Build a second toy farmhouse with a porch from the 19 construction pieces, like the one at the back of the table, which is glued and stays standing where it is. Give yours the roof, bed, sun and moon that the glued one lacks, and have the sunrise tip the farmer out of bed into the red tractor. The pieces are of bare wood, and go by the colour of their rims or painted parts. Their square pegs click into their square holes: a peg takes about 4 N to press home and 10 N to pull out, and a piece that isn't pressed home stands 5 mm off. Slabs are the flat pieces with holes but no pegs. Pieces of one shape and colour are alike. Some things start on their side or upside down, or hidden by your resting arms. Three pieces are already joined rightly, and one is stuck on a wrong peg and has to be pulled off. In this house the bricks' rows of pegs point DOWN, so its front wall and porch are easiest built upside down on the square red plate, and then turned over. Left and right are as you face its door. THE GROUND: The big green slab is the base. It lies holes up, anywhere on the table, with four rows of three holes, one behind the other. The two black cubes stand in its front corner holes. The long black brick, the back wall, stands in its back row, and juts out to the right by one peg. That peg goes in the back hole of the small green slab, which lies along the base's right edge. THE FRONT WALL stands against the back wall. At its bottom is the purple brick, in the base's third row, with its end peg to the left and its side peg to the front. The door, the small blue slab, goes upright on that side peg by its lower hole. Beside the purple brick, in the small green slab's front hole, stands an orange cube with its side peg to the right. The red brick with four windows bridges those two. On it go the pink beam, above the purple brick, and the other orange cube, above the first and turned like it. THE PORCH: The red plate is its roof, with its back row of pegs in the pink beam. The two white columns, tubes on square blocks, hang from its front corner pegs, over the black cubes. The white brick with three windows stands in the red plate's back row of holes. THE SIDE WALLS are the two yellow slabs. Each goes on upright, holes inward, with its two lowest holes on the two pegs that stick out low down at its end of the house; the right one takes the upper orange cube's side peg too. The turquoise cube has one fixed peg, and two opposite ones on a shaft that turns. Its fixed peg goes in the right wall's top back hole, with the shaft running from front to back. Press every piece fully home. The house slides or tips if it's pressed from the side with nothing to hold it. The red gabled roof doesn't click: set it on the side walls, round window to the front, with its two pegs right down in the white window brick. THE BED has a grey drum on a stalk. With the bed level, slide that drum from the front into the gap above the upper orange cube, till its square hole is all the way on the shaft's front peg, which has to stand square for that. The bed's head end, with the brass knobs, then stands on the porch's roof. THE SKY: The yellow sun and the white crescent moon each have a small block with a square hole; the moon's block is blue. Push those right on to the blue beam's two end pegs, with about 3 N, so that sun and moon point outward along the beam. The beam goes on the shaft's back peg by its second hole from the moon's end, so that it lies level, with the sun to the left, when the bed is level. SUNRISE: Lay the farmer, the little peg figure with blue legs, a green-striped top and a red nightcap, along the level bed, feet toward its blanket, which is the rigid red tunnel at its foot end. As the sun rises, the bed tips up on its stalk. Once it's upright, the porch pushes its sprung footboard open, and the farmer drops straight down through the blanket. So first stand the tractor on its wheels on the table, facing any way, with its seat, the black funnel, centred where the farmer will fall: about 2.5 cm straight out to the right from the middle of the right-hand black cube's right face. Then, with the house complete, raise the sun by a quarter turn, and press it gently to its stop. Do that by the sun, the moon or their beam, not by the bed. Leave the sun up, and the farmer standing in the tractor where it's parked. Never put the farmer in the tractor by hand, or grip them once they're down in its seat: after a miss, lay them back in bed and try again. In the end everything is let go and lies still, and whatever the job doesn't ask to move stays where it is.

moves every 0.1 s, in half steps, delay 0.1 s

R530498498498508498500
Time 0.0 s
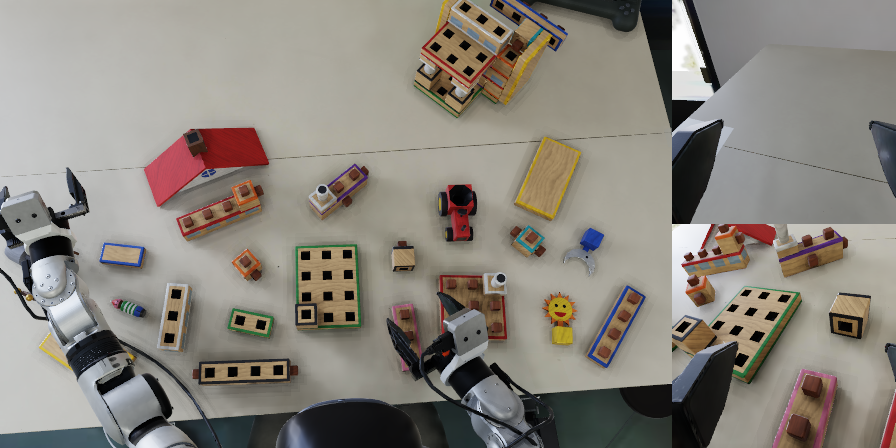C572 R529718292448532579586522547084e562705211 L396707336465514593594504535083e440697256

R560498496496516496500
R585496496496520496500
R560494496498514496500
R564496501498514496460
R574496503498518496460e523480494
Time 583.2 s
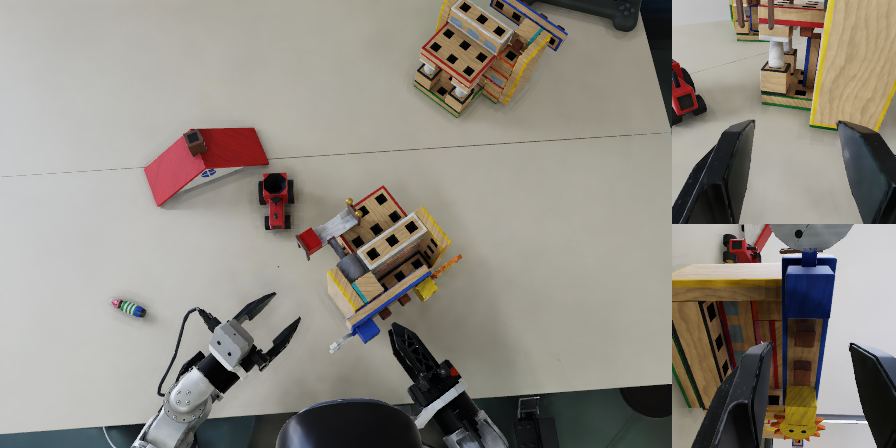C572 R520705282443503582498400502044e560699202 L483721293568508573573496432045e434699222

L427484541488468503500
L433486539490470503500
L437486543488470503500
L434486549488468503500
L442486546490472503500
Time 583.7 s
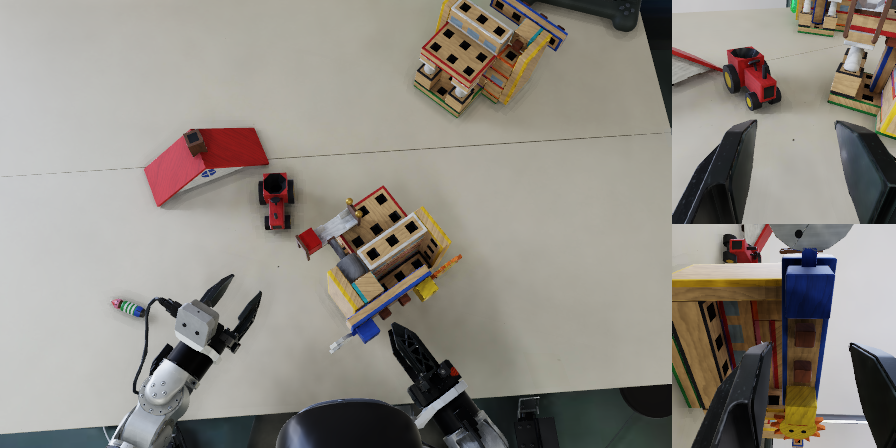C572 R520705282443503582498400502044e560699202 L469718301551516585586492450044e431694222

L444484552490470503500
L443482560488468505500
L450484552490470505500
L452486555488468505500
L451486563488466505500
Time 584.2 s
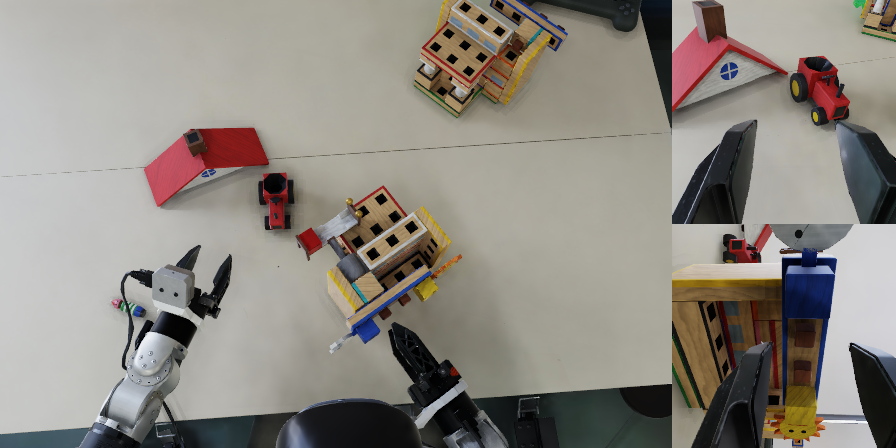C572 R520705282443503582498400502044e560699202 L458715312531525592595490471044e429692228

L460486555488472505500
L460494557486468505500
L459496565484462505500
L466498554488470505500
L468504554484466505500
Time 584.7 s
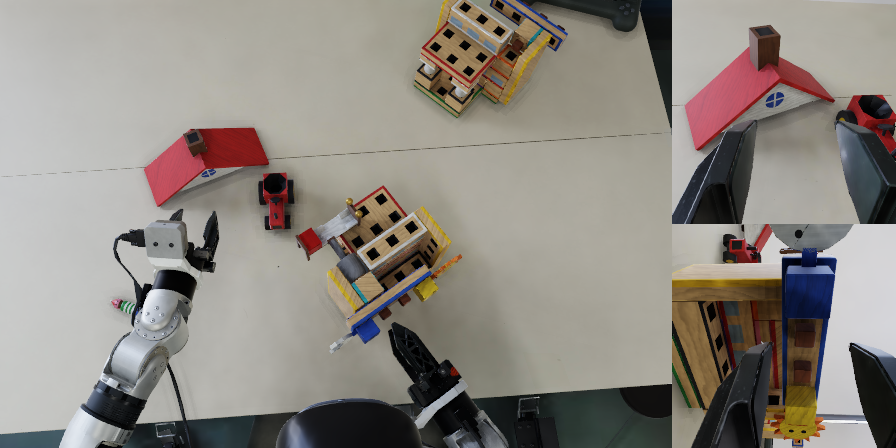C572 R520705282443503582498400502044e560699202 L453711326510532594599491493044e431693240

L471502562483462507500
L480500551486470505500
L481508543486472505500
L485506541488472505500
L496498548490472503500
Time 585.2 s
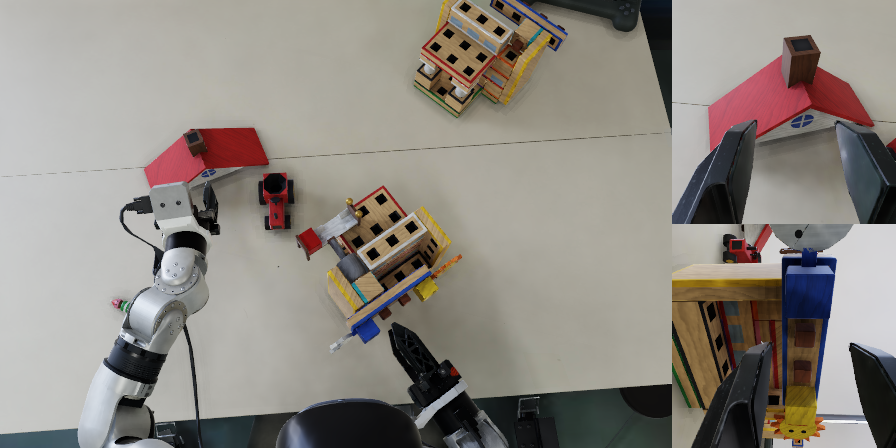C572 R520705282443503582498400502044e560699202 L451711336490542590599493514044e437695253

L486500531492478505500
L490500525492482505500
L494498524494484506500
L500496524496484506500
L496494522498484506500
